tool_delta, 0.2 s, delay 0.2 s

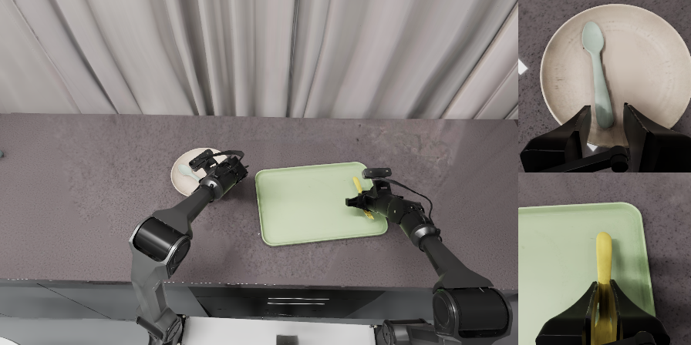R 313 825 478, -11 76 64, 99 6 11, 12. L -148 831 525, -38 85 37, 74 4 67, 35. Camera 878, 0 83 56, 100 0 0

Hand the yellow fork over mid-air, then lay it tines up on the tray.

R512509503496506496496 L518495497502509503501
